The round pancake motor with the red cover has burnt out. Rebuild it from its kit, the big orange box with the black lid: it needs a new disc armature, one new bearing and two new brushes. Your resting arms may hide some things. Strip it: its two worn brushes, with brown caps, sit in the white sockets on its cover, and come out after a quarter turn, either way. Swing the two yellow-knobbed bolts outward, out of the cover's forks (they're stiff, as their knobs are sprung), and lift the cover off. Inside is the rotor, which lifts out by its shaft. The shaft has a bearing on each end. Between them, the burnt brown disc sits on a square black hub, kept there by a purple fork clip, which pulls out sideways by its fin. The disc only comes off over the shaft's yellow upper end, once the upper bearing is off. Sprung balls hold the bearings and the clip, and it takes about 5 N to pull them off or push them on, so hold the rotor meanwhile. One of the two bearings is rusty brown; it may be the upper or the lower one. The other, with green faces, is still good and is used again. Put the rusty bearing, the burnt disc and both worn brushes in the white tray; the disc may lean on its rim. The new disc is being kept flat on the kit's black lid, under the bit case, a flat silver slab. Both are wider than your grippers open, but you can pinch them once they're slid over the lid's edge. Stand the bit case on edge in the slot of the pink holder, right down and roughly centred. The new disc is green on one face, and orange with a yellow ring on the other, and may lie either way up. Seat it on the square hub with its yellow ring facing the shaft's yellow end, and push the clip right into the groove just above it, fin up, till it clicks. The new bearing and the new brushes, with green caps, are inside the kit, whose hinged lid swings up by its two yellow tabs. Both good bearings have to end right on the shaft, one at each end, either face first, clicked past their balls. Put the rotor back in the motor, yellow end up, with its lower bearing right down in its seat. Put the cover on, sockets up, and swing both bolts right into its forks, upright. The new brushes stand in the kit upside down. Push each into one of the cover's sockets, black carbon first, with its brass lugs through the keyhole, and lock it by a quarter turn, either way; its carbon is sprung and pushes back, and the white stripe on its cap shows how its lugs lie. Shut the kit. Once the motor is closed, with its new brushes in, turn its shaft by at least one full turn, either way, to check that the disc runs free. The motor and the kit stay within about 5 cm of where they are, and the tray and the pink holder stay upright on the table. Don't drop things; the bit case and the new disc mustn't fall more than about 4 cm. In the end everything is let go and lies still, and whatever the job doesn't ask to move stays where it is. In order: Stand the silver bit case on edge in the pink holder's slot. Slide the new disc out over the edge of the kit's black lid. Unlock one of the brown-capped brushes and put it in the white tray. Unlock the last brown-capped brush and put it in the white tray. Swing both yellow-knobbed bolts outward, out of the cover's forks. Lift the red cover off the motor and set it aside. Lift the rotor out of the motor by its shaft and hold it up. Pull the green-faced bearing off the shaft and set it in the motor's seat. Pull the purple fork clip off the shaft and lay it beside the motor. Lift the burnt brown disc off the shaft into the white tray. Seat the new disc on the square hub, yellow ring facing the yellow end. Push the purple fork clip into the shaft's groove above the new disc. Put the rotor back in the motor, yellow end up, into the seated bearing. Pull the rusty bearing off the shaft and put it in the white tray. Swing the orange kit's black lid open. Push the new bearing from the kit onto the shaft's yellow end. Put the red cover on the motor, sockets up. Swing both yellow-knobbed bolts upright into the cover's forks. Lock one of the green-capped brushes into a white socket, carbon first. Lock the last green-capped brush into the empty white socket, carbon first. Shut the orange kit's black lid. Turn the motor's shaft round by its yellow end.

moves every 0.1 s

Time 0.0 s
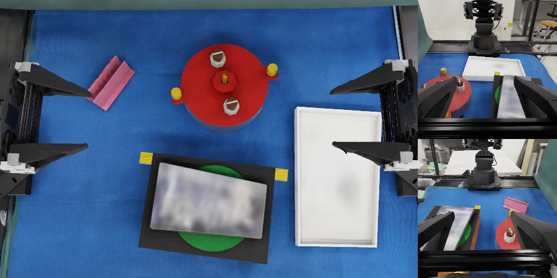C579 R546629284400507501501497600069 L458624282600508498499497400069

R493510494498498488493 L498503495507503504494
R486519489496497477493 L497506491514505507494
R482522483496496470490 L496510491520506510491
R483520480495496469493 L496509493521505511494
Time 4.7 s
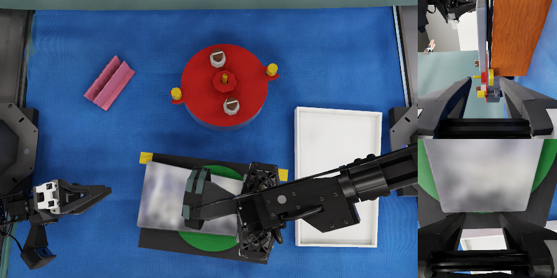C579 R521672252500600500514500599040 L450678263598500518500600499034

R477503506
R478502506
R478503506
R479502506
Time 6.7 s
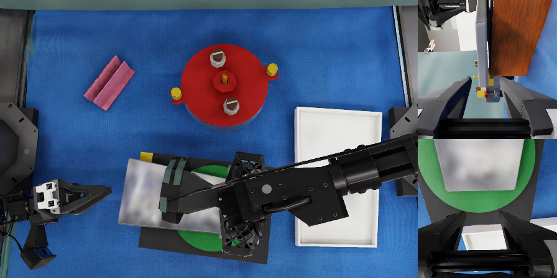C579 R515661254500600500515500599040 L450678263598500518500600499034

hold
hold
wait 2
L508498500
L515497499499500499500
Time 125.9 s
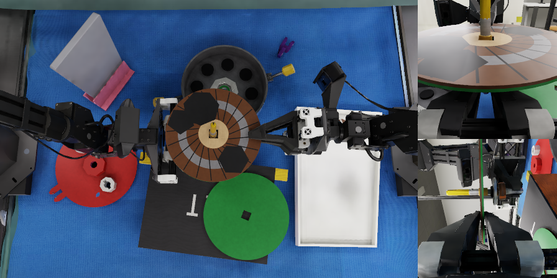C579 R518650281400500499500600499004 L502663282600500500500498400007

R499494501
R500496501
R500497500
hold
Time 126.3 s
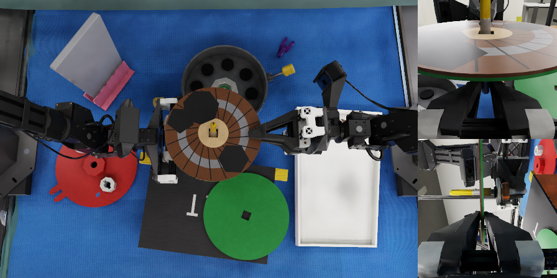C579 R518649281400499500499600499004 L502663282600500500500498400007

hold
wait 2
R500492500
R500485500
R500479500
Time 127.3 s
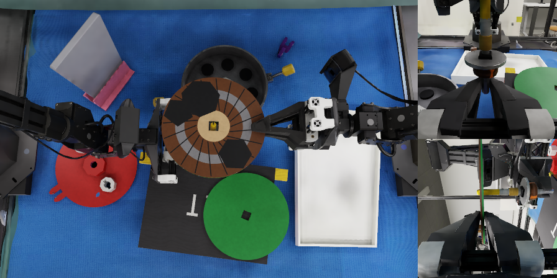C579 R518638281400498500498600498004 L502663282600500500500498400007

R500476501
R509480491500501501497
R520484481500501503497
R522490474
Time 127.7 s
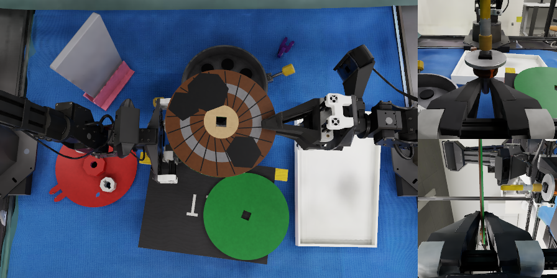C579 R522629279400494502494600498004 L502663282600500500500498400007

R527500472499499501497
R532506476500501500497
R531509478500501500497
R532514480500502498497
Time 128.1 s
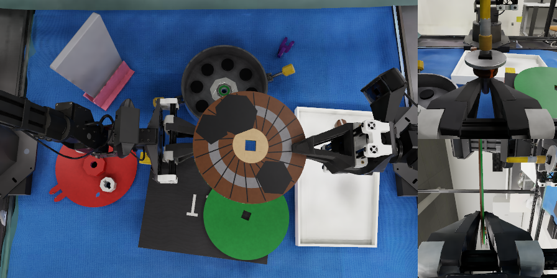C579 R532628270400491503491600498004 L502663282600500500500498400007

R533519483500503497497
R528518486500502496497
R527522486500502494497
R530526488499503492497
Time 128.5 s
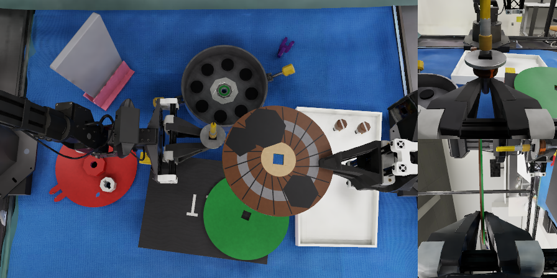C579 R542632265400495508494600495004 L502663282600500500500498400007

R524524489500502493497
R524526489501502491497
R526530491502504489497
R524528489503502490497
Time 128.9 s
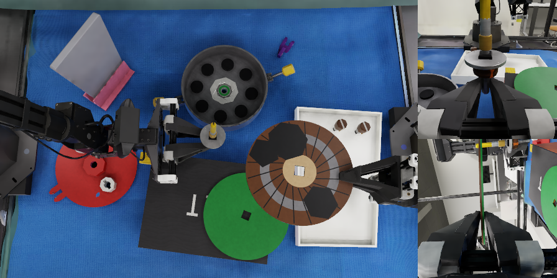C579 R551639261401504511503600491004 L502663282600500500500498400007

R526528489503502490497
R529528492503504488497
R528525489503502489497
R529525490503502489497
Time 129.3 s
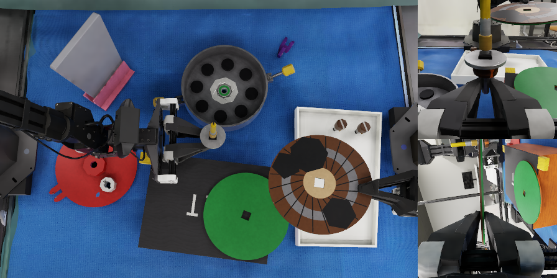C579 R561647258403517516515598489004 L502663282600500500500498400007

R519517494503502493497
R509509496503500497497
R502504499503500499497
R500503499503500500497
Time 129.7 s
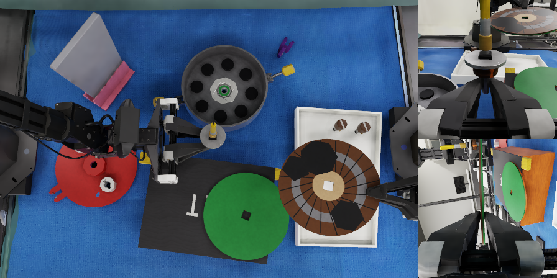C579 R564650257404521517520597489004 L502663282600500500500498400007

R500502498503499500497
R500502499503499500497
hold
hold
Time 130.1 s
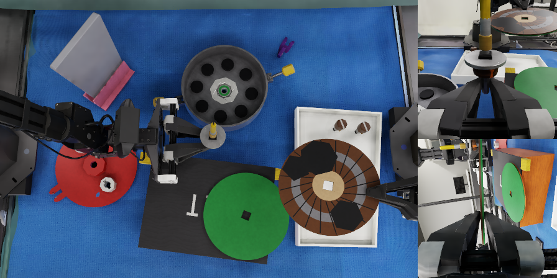C579 R564650257404521518520598491004 L502663282600500500500498400007

hold
hold
hold
hold
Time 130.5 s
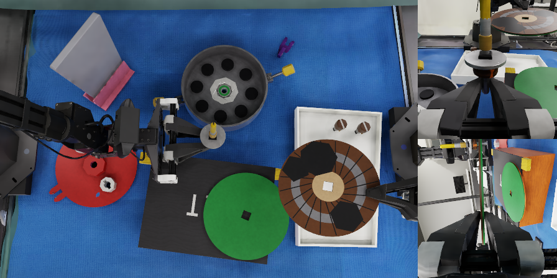C579 R564650257404521517519598492004 L502663282600500500500498400007

R507510493499511495497
R514519486497523491497
R520525482495531489497
R524527482495533488497
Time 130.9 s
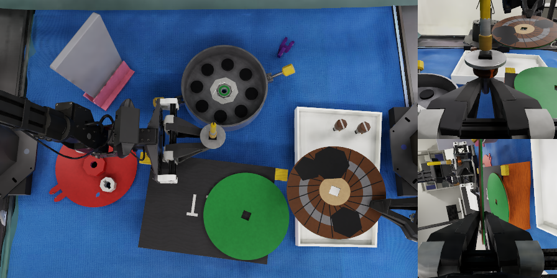C579 R568657251414531540527595484004 L502663282600500500500498400007

R521529485495531490497
R517531486496528491497
R509530491497521494497
R504529494497514496497
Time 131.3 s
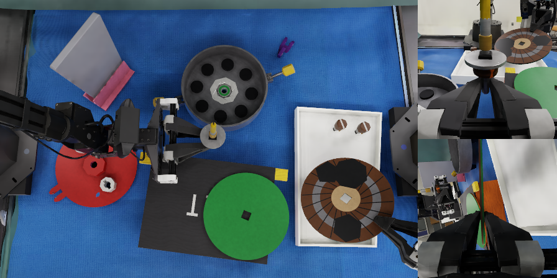C579 R572667246431540561530592474004 L502663282600500500500498400007

R502528499497508498497
R501527502498505499497
R500516503498503500497
R500507503498502500497
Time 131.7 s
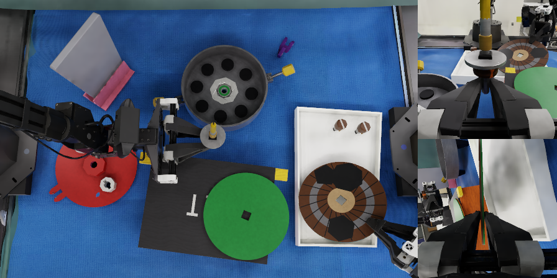C579 R572676245434541563531591472004 L502663282600500500500498400007

R500501503498502501497
R500499503498502501497
R500499504
R500498504
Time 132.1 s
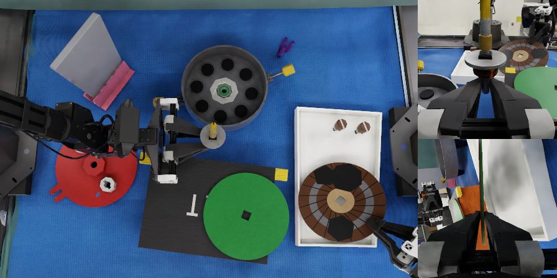C579 R572676245434541563530591472004 L502663282600500500500498400007

R500499504
R500499503
R501499502
hold
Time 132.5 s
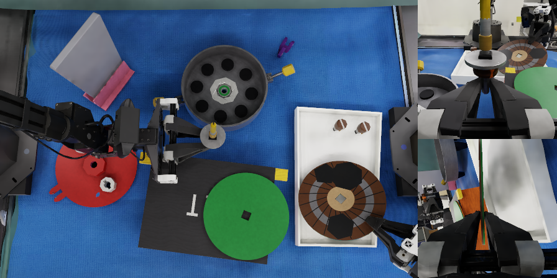C579 R572676246435542563529591471004 L502663282600500500500498400007

hold
hold
hold
hold
R501505499499500498514
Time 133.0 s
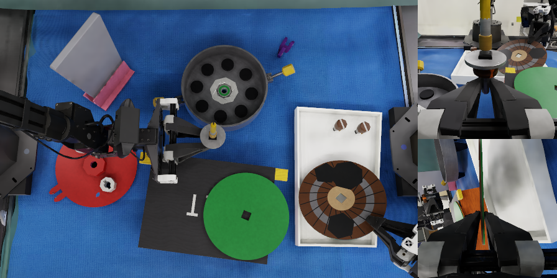C579 R572676246435542563530591470005 L502663282600500500500498400007

R502510497498501497506
R503513496497501496510
R503515497497500496505
R503516496496500496500
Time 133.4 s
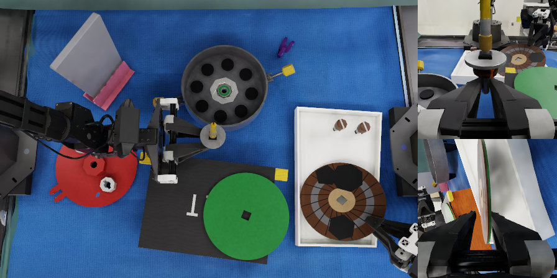C579 R573679245437547562533588466016 L502663282600500500500498400007

R503516496496500496500
R503516497497500496500
R503516498497500496500
R506510494498501497500
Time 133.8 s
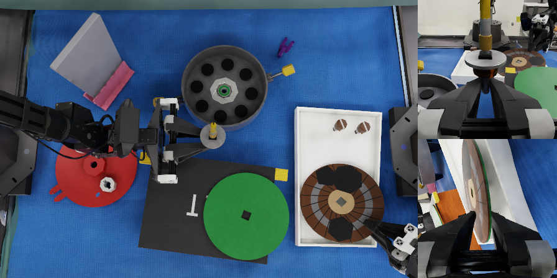C579 R575684244439553559537585462016 L502663282600500500500498400007

R508505490
R510501486
R511500485
R511494486500498500500
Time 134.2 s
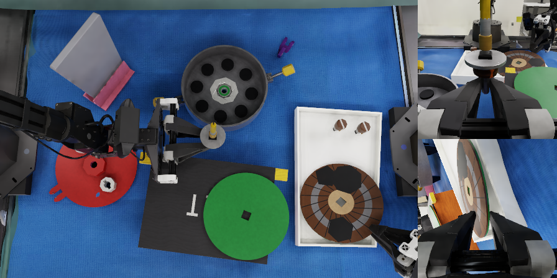C579 R577684241441554560537584461016 L502663282600500500500498400007

R510488487
R507471491
R504456494
R502467496
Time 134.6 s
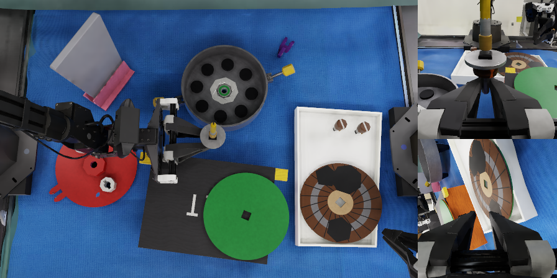C579 R579674240440553560537585462016 L502663282600500500500498400007

R501484496
R501496495
R501499495
R500499495
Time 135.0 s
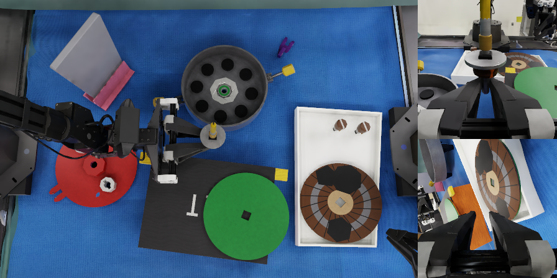C579 R580672240440553560537585462016 L502663282600500500500498400007

R501499496
R501499497
hold
hold
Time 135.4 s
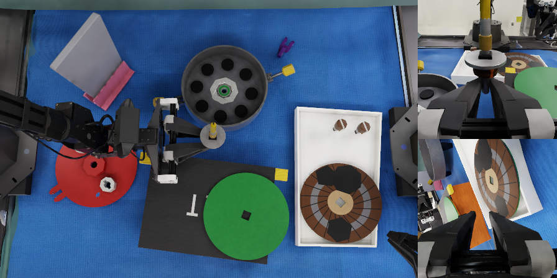C579 R580672239440554559537584462016 L502663282600500500500498400007

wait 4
R478503505502488502500
R455506510502477503500
R444506513503471504500
R442506514503470503500
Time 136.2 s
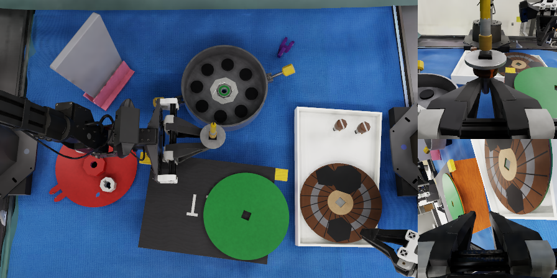C579 R566673240424550541543586474016 L502663282600500500500498400007

R449505511503471503500
R454504510503473502500
R462506509503478501500
R467509509503483500500
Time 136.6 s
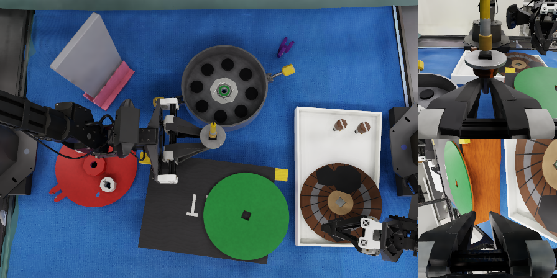C579 R551674243413547517546588489016 L502663282600500500500498400007

R471512507502490499500
R473514505501495499500
R484512504
R492507503
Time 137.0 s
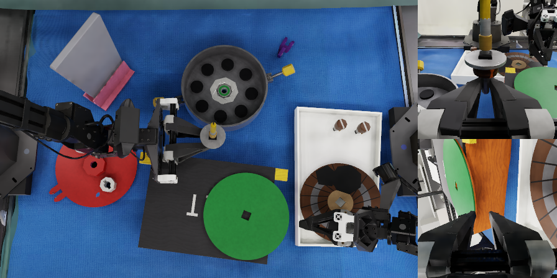C579 R543676244412547512546588493016 L502663282600500500500498400007

R498505502
R499504501
R500504502
R500504502
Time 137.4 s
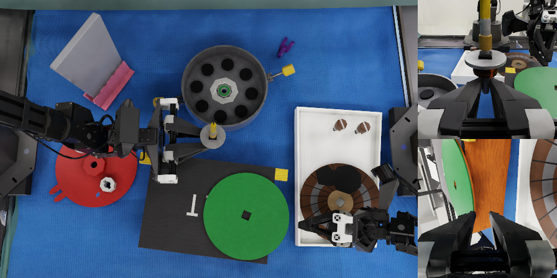C579 R543677244412547511547588494016 L502663282600500500500498400007

R500503502
R499501502
hold
hold
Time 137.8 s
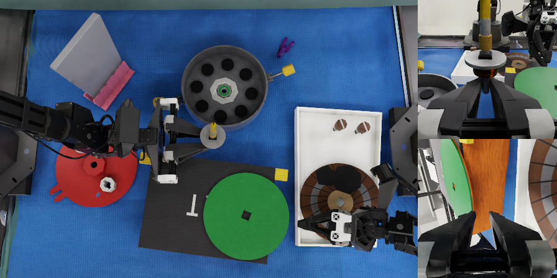C579 R543677244413547512547588493016 L502663282600500500500498400007

hold
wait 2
R495500501
R490500501
R487500502
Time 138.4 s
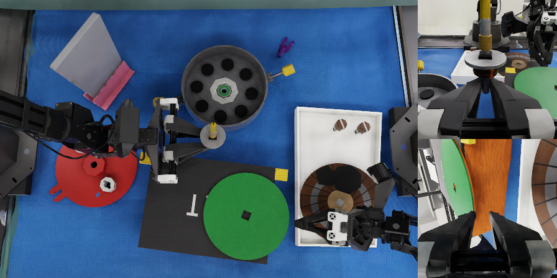C579 R541677245413547512547588493016 L502663282600500500500498400007

R486500502
R488500502
R489501502
R491500500
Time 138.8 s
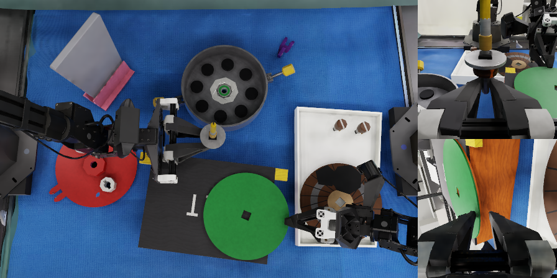C579 R537677246413547512547588493016 L502663282600500500500498400007

R491500501
R492500500
R492500501
R493499500
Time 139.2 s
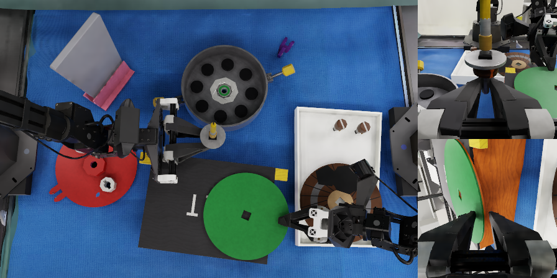C579 R534678246413547512547588493016 L502663282600500500500498400007

R496499499
hold
hold
hold
hold
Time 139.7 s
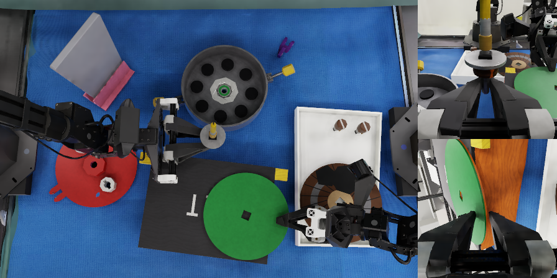C579 R533677246413547512547588493016 L502663282600500500500498400007

hold
R500497501501499504500
R500493503502500507500
R500491503502500510500
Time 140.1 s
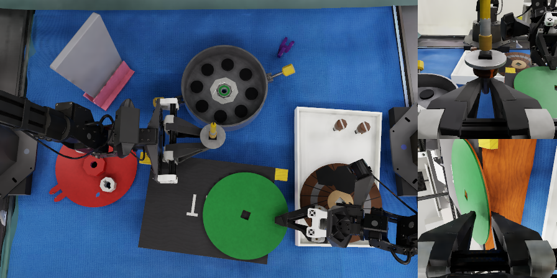C579 R532676246410542513542591494016 L502663282600500500500498400007

R502490503502500510500
R502488500502499511494
R502489501502499511494
R501488500502499511494
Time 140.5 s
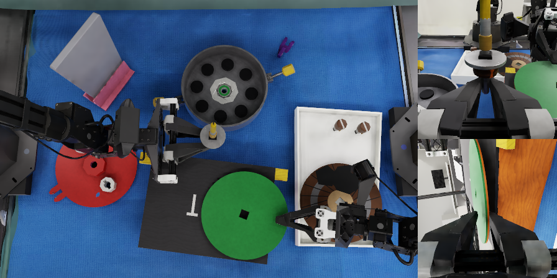C579 R532672246405530513529595495011 L502663282600500500500498400007

R500488500502499511500
R501492499501499507500
R502497500500500503500
R503500500500500501492
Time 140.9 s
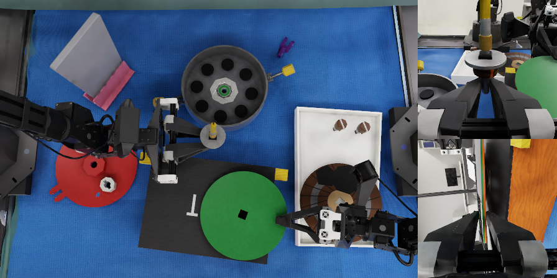C579 R531669246403522513522597497006 L502663282600500500500498400007

R503500501500500500492
R503500500
R503500500
R503499501
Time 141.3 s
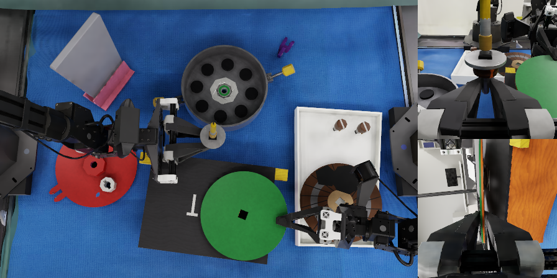C579 R531670246403522513522597497004 L502663282600500500500498400007

R503500501
hold
hold
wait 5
R499489499501500507497
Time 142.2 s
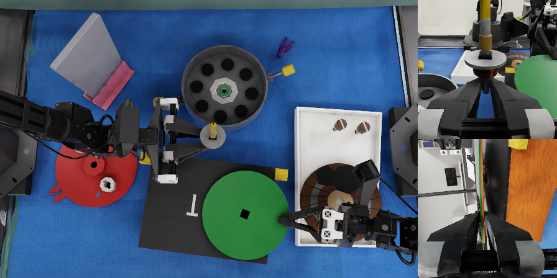C579 R532669246403522513521598497004 L502663282600500500500498400007

R499479500502500513497
R497471500508499514497
R496470500514499511497
R494471502524500506497
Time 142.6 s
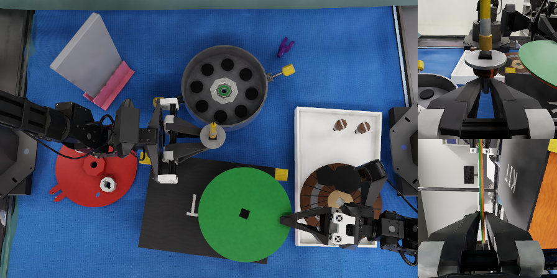C579 R531661246401507514508599509004 L502663282600500500500498400007

R492471504530501502497
R490472506533502500497
R490473507534503499497
R490474507534503498497
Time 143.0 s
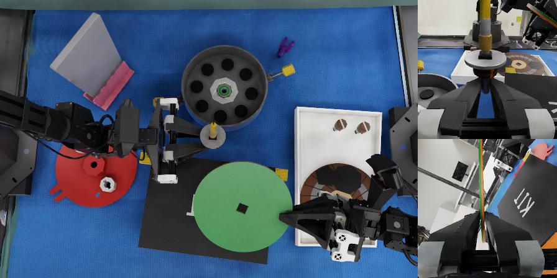C579 R530653249401502517510585551004 L502663282600500500500498400007

R490474507534503498497
R489474507533503497497
R489474507533504498497
R489473506533503498497
